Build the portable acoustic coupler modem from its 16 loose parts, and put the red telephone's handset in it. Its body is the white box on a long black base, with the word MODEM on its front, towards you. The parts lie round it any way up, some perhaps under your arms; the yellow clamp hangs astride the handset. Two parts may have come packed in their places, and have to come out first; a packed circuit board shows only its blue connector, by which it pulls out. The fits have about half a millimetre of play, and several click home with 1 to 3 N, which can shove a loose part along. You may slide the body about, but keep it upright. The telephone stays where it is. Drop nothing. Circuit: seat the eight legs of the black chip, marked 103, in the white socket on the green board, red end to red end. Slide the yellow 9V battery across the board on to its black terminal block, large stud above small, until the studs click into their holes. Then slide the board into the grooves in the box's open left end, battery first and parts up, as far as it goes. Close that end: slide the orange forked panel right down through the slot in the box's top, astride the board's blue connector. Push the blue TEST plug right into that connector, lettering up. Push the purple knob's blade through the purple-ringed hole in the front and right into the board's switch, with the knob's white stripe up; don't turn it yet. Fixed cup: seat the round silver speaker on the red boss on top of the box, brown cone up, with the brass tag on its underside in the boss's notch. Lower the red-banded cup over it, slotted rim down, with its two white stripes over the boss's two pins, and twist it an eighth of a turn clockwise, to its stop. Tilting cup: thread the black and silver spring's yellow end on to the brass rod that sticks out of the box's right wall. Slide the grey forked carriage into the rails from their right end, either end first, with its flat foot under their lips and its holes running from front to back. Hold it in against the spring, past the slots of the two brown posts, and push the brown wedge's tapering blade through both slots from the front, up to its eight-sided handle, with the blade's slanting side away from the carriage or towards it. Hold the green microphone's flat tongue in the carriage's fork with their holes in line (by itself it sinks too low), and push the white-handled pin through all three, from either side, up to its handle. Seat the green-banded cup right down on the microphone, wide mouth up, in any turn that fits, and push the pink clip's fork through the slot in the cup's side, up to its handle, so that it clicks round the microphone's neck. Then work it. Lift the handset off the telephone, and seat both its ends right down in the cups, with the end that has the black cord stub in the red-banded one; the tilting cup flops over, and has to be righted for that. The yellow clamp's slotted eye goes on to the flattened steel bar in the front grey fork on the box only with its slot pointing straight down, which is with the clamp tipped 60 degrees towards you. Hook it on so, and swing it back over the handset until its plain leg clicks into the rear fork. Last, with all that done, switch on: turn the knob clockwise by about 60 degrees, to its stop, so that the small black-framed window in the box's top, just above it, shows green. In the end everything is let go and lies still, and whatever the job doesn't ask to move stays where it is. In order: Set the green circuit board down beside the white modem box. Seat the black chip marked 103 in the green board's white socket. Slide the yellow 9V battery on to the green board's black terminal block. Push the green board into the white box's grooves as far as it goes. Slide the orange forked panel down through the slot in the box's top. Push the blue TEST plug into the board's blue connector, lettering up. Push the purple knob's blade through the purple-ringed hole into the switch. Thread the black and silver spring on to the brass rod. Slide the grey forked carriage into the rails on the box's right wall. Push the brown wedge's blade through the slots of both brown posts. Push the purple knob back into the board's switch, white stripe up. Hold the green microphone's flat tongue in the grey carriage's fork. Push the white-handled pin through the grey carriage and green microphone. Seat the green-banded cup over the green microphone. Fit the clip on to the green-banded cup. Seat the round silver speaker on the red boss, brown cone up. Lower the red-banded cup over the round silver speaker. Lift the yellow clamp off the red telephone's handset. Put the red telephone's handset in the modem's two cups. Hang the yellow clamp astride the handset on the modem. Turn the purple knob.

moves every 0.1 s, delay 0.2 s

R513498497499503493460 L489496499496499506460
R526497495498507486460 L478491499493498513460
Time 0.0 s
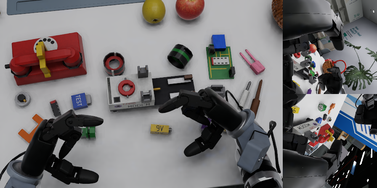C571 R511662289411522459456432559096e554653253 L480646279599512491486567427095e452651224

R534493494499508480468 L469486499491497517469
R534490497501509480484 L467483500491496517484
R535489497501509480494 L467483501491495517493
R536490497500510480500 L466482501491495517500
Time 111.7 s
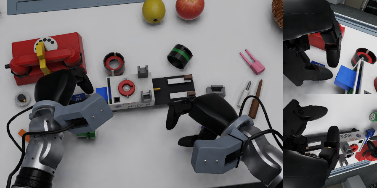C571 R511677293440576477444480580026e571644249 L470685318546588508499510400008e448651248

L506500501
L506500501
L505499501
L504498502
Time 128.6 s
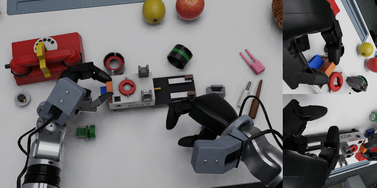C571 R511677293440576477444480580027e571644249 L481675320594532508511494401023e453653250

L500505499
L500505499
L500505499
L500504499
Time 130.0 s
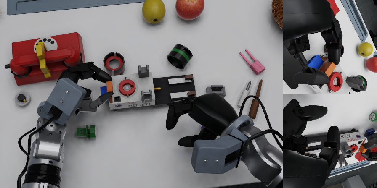C571 R511677293440576477444480580027e571644249 L482675320595532508510495401023e454653250

L501500500500500500515
L502496501502500499511
L497491500501500499509
L493485500501500499507
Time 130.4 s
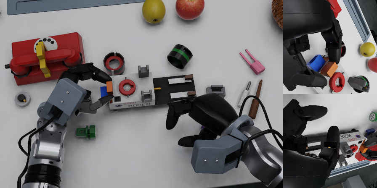C571 R511677293440576477444480580027e571644249 L481676320594532508511493401030e453653250

L490481500501500502507
L489477502502500505506
L490481502502499511505
L489486501501499516505
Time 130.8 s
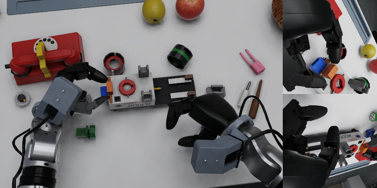C571 R511677293440576477444480580027e571644249 L478673320593536508512492401033e451652249

L486496500500498519505
L483502500500498520505
L479509500500498520505
L476512499500498520505
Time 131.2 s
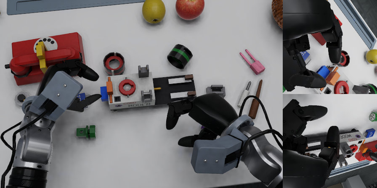C571 R511677293440576477444480580027e571644249 L474673319584554508515492401034e447650248

L476514499500498520505
L478513500501498519500
L484509501501499514500
L488508501501499513500
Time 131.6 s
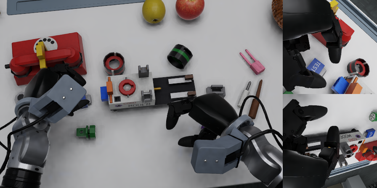C571 R511677293440576477444480580027e571644249 L466679318568572508519493402034e445649248

L490508501501499513500
L490507502501498513500
L493502503501499509500
L496501504501499508500
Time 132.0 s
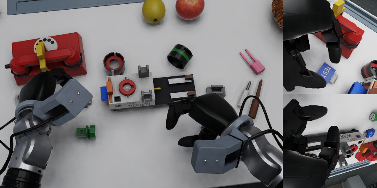C571 R511677293440576477444480580027e571644249 L463684317557582507521494402034e444648248

L498500505502500508500
L499501505502500508500
L501502505502500508500
L500503505502499508500
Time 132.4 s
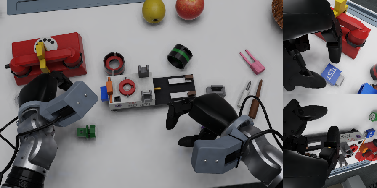C571 R511677293440576477444480580027e571644249 L462686317549587507523494403034e445648248

L499501505502500506500
L499498505502500504500
L500495505503501502500
L500494505
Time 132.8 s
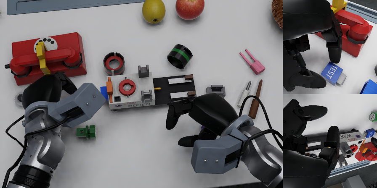C571 R511677293440576477444480580027e571644249 L462689317543590506524495403034e445649249

L500494505
L500494505
L500494504
L499496503
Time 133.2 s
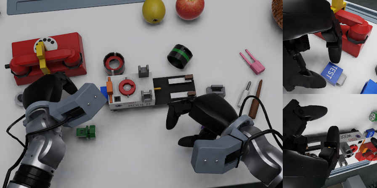C571 R511677293440576477444480580027e571644249 L462688317542590507523496403034e446649249

L499497502
L499498501
hold
hold
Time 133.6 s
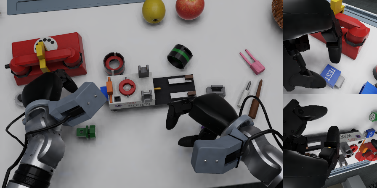C571 R511677293440576477444480580027e571644249 L462687318542590508523498403034e445649250

hold
hold
L501506500499499500516
L502510500499499500516
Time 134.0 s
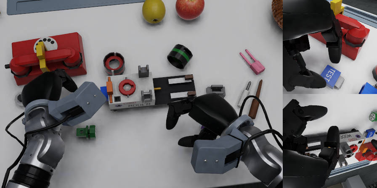C571 R511677293440576477444480580027e571644249 L462687318542590508523498403034e446649250

L502512500499500500514
L503512499499501500510
L503508499500501500508
L503508499500500500506
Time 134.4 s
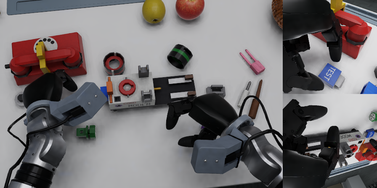C571 R511677293440576477444480580027e571644249 L462690318542590508524498403044e447649250

L503507499500500500506
L504510499499500499505
L503509499499501500505
L503507499499501500505
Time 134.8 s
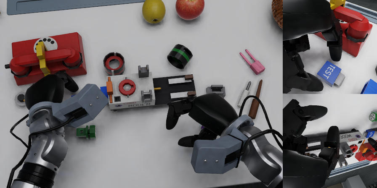C571 R511677293440576477444480580027e571644249 L462692319542590509525498403045e447650250

L503504499499501500505
L503503499500501499505
L503502499500501499505
L503502499500501499505
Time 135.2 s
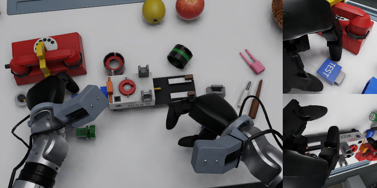C571 R511677293440576477444480580027e571644249 L462693319542591508524498403045e448650251

L502502498499500499505
L502502498499500500505
L502502499
L501501499
hold
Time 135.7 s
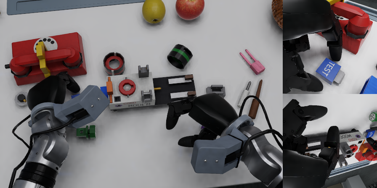C571 R511677293440576477444480580027e571644249 L463693319542590508524498403046e448650251

L500500500500500500468
L500500500500500500468
L500500500500500500476
L500500500500500500488
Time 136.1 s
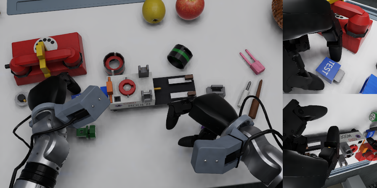C571 R511677293440576477444480580027e571644249 L463693319542590508524498403031e448650251

L500500500500500500488
L500500500500500500488
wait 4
L500499500
L500498500
L500496500
L500495500
L499495500
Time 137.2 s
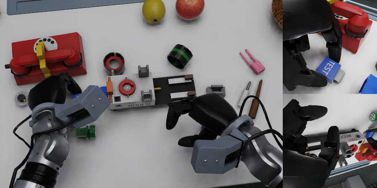C571 R511677293440576477444480580027e571644249 L463693319542590508524498403031e448650251

L499496499500501500490
L499495499
L499494500
L500491500500502500490
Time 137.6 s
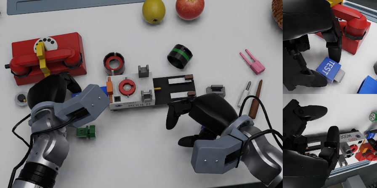C571 R511677293440576477444480580027e571644249 L463691318542590508523498403031e447649251

L499490500
L501485501500503500490
L503482501500504500490
L507483502501506500490
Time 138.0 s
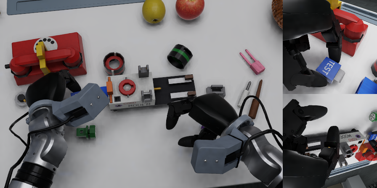C571 R511677293440576477444480580027e571644249 L464688318543590506520497402031e446649250

L511484504502508500490
L511492503502507500490
L506499503501504500490
L505503502
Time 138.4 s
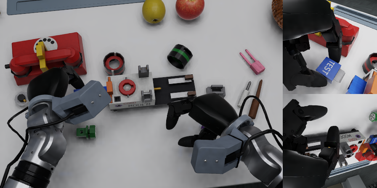C571 R511677293440576477444480580027e571644249 L467684318543590503513498401031e445648251

L503505503
L502502503
L500500503
L499498503
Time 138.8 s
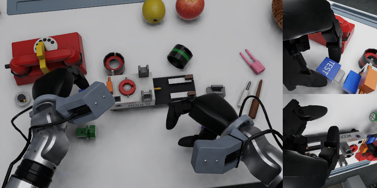C571 R511677293440576477444480580027e571644249 L468686318544590502511497401031e445648251

L499498503
L499498503
L499498503
L499498502
L499498501
L499499501
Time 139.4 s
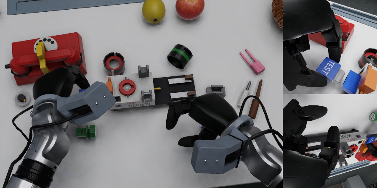C571 R511677293440576477444480580027e571644249 L468686319544590503511498401031e446648252

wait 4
L502500500501501500490
L503500501
L504500501
L505500500
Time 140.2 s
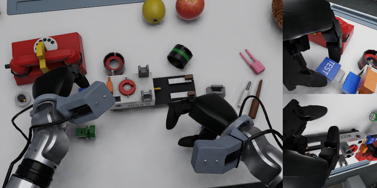C571 R511677293440576477444480580027e571644249 L468685319544590504511499401031e446648252

L504501499
L504501499
L504501499
L504500499501501500490
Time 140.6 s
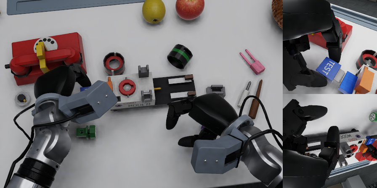C571 R511677293440576477444480580027e571644249 L469685319544590504511499401031e446648252

L504500499
L505500499
L505501498
L505501498
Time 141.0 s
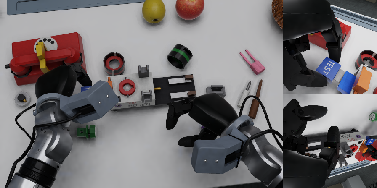C571 R511677293440576477444480580027e571644249 L469685320543590505511500401031e447648252

L505501498
L504501498
L505501499
L504501499
L504501499
L504501499
L503500499
hold
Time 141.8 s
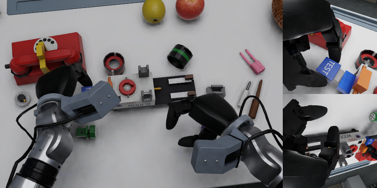C571 R511677293440576477444480580027e571644249 L470685320543590505511500401031e447649252

L496500500
L496500500
L497500500
L497500500
L497500500
L498500500
